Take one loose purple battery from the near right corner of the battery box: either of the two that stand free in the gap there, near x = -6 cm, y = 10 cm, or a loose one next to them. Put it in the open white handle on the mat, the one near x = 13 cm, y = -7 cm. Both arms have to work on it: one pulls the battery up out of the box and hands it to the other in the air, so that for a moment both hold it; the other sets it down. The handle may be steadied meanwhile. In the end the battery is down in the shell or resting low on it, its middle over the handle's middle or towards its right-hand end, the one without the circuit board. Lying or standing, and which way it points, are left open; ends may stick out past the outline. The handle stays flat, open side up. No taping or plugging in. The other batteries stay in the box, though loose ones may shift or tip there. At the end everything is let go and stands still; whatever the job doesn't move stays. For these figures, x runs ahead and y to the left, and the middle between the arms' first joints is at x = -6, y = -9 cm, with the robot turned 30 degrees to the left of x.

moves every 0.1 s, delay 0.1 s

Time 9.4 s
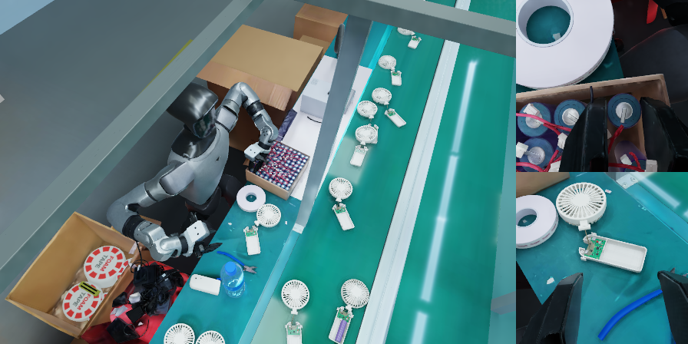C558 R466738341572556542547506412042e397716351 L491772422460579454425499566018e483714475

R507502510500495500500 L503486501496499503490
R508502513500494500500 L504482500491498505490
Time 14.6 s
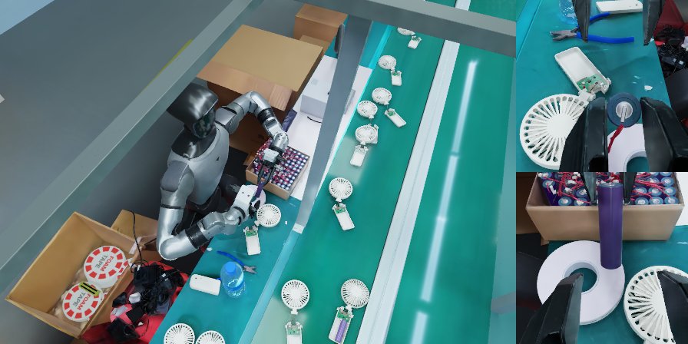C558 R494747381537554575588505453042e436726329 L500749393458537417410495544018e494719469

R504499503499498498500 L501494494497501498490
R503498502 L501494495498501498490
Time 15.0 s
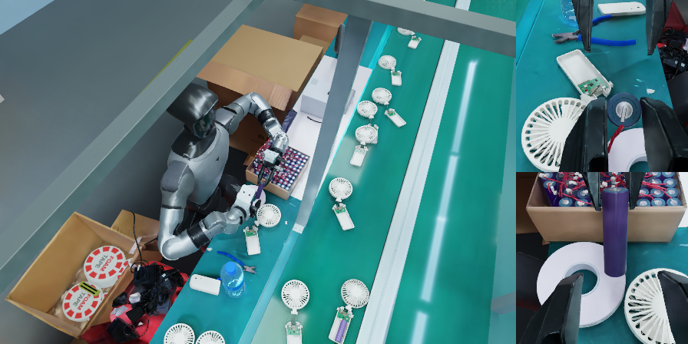C558 R494748381536554576588505454042e437726330 L500749392458537417410495543018e494720468

R502496501 L501494497497501498490
R502496501 L501494497497501498490
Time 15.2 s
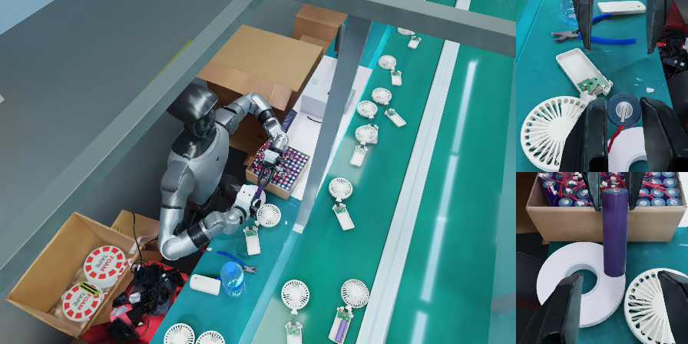C558 R494748381536554576588505454042e437726330 L500749392458537417410495543018e495720468

R502497501 L501495498497501498490
R501498501 L501496499
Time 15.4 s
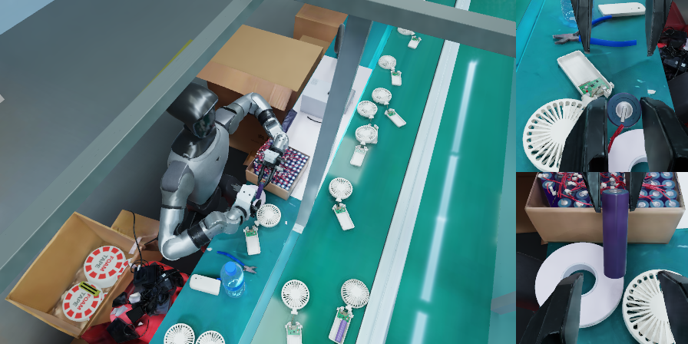C558 R495747381537554576589504454042e437726329 L500748391458536417410496544018e495720468

L501497499
hold
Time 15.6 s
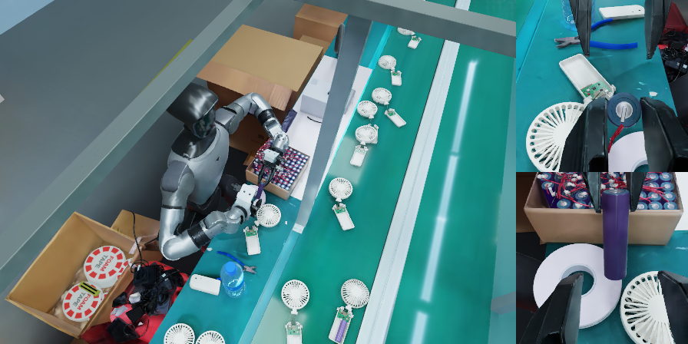C558 R495747381537554575589503454042e437726329 L500748391458535416410497544018e495720468

hold
hold
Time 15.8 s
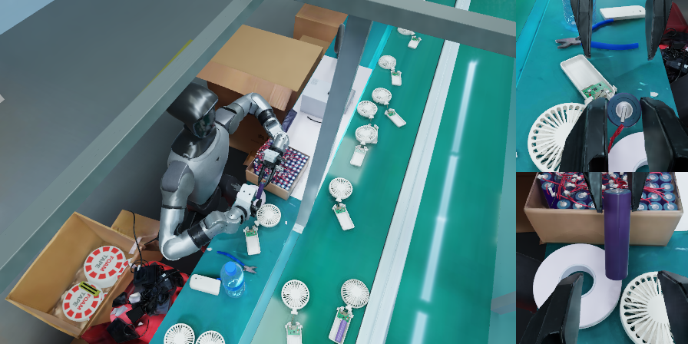C558 R495747382537554576589503454042e437726329 L501748391458535416410498544018e495720468

hold
R503503506500500500494
R506505512500500499494
R508508515
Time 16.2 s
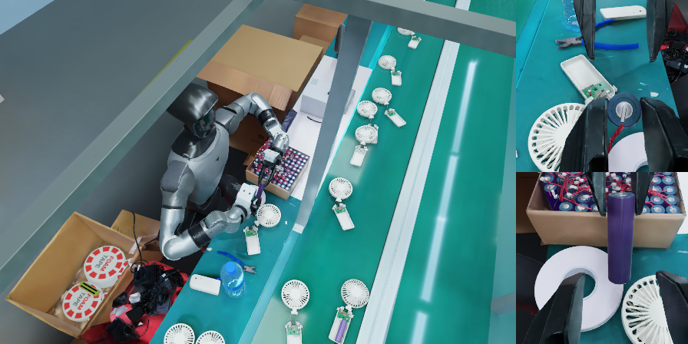C558 R495747383536553576590503456039e438727330 L501748391458535416410498544018e495720468

R507510512499500500500
R507511509
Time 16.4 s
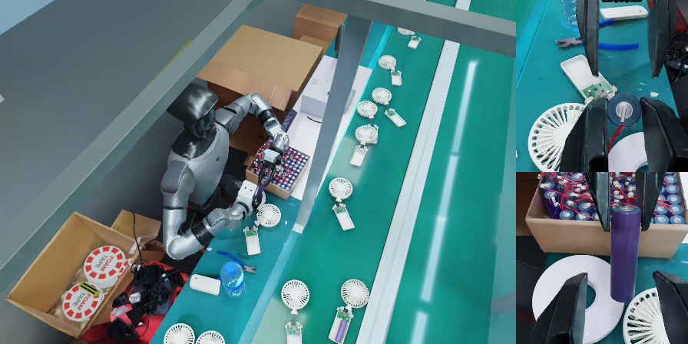C558 R496748386536553577590502456037e440729331 L501748391458535416410498544018e495720468

R506510506
R505508505
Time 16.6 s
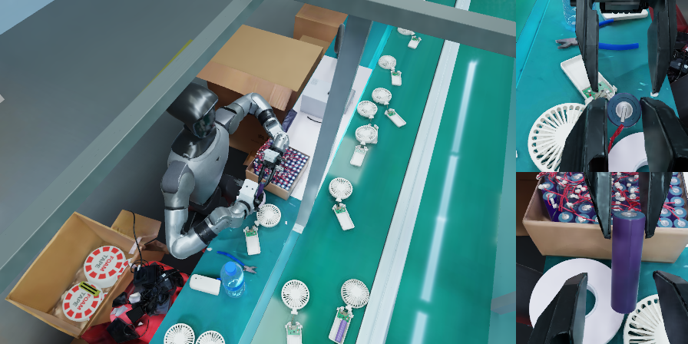C558 R497749388536553577590502457037e442730332 L501748391458535416410498544018e495720468

R504507504
R504506504
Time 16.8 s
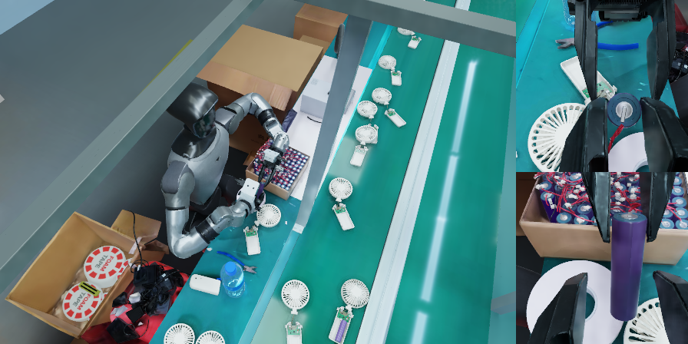C558 R498750389536553577590502457037e443731333 L501748391458535416410498544018e495720468

R504506504
R504506504
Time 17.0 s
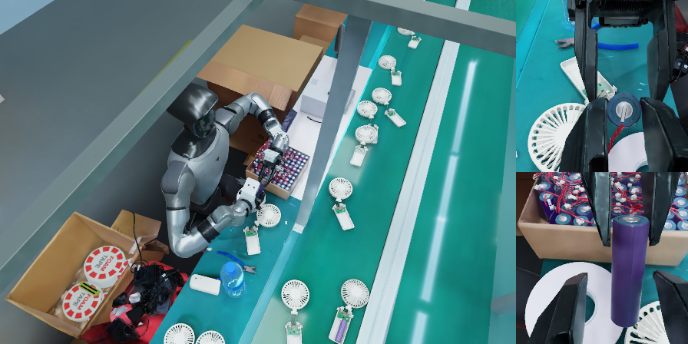C558 R498751390536553577590502457037e444731333 L501748391458535416410498544018e495720468

R503505502
R502504500500501500463
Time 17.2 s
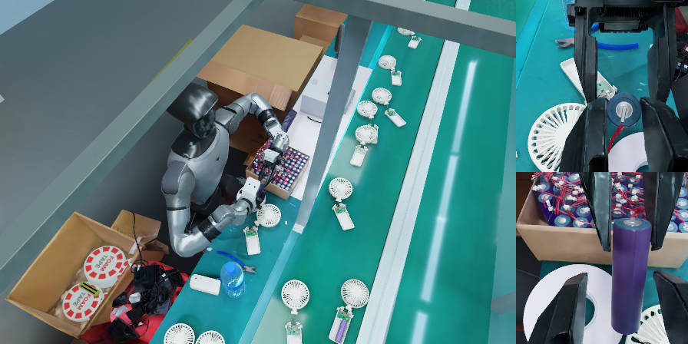C558 R499751391536553577590502457037e445732334 L501748391458535416410498544018e495720468

R502502499500501500463
R501501499500501500477
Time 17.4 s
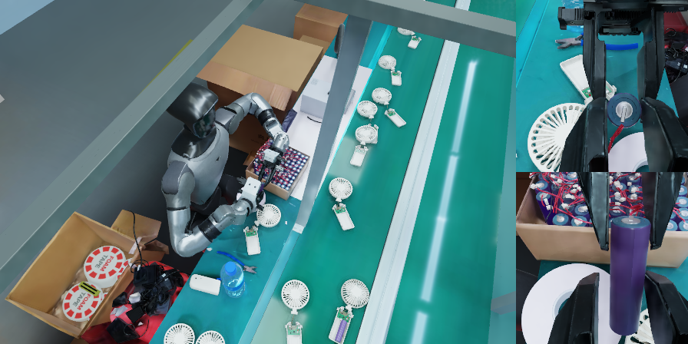C558 R499752391536553577590502456021e445732334 L500748391458535417410498544018e495720468

R501501500500501500483
R500501500500500500483
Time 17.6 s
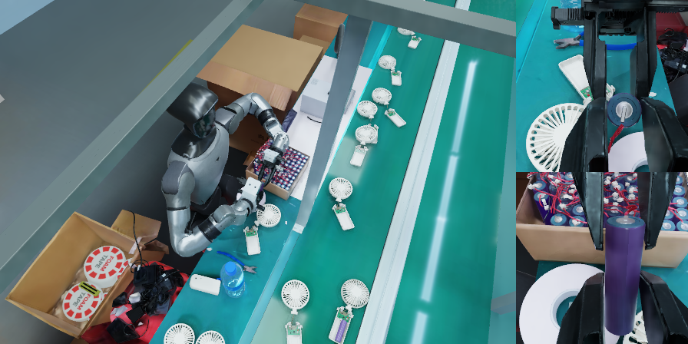C558 R499752391536553576590502456018e445732334 L500748391457535417411498545018e495720468

R500501500500500500483
hold
hold
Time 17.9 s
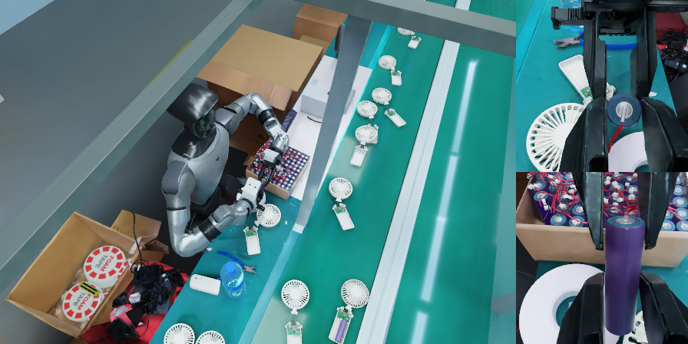C558 R499752391537553576590502456018e445732334 L500748391457535417411498545018e495720468

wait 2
L500500500500500500521
L500500500500500500521
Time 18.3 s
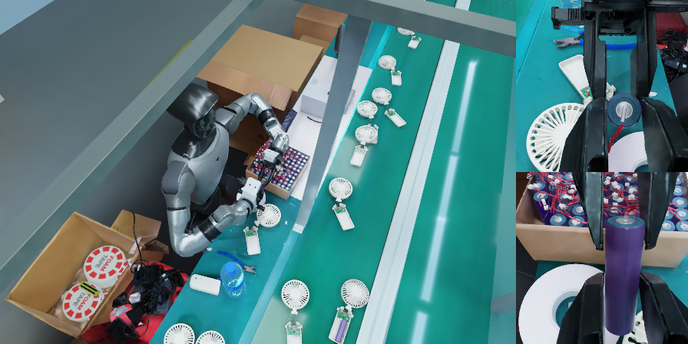C558 R499752391537553576590501456018e445732334 L500748391458535417411498545019e495720468

L500500500500500500517
hold
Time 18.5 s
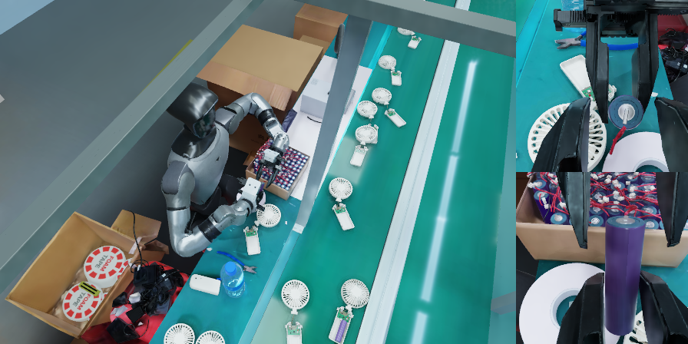C558 R499752391536553576590502456018e445732334 L500747391458535417410498544036e495720468

hold
hold
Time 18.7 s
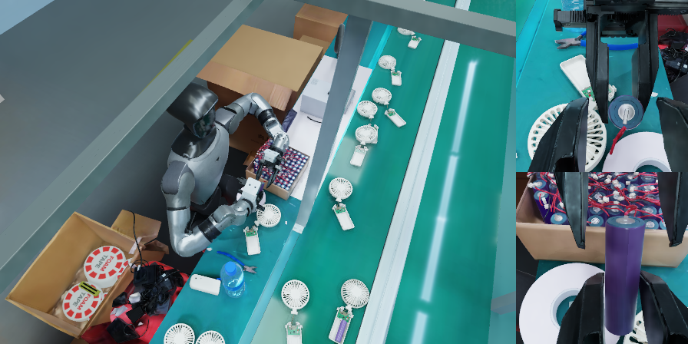C558 R499752391536553576590502456018e445732334 L500747391458535417410498544037e495720468

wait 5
R499504496499499500490
R498509493498498501490
R496515484493494502490
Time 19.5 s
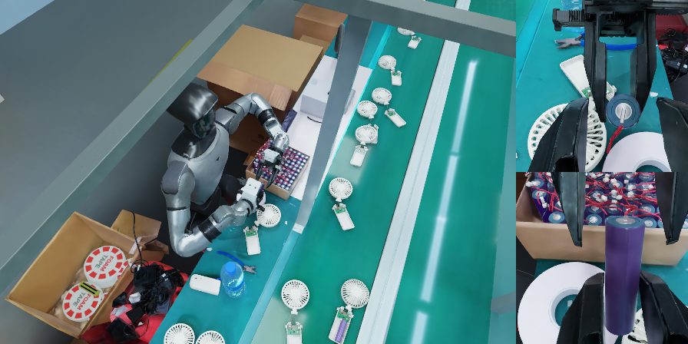C558 R499753390537554576590501456018e444732334 L500747391458535417410498544037e495720468

R493518479489491504490
R494516475485488505490
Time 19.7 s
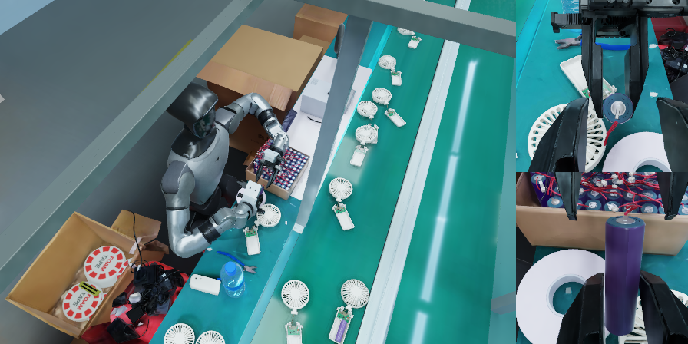C558 R499755387533558575591501459018e444730333 L500747391458535417410498544037e495720468

R495511476485487505490
R495509476485486506490
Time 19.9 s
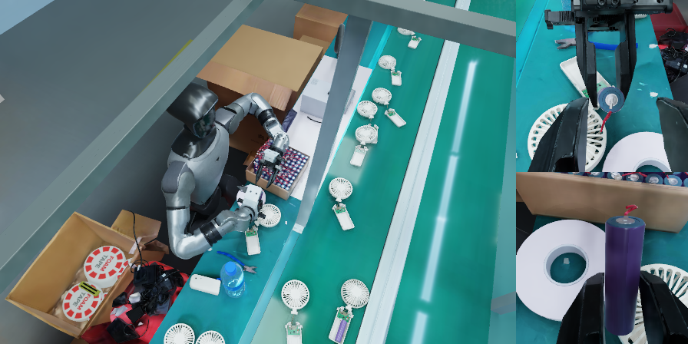C558 R498758383526565572594500466018e446727331 L500747391458535417410498544037e495720468

R494509475485487506490
R495509474484487506490
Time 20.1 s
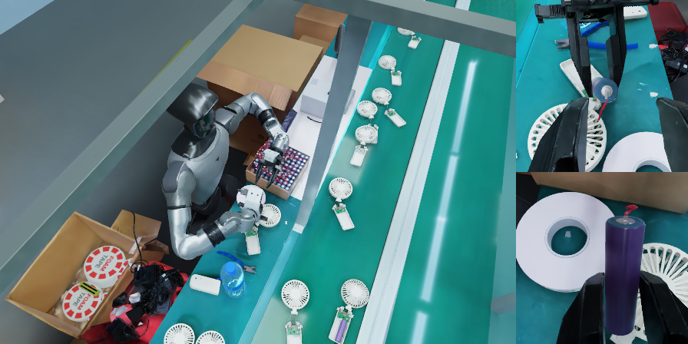C558 R497759379518572568596501474018e448724329 L500747391458535417410498544037e495720468

R495509473483487506490
R495510473483487506490
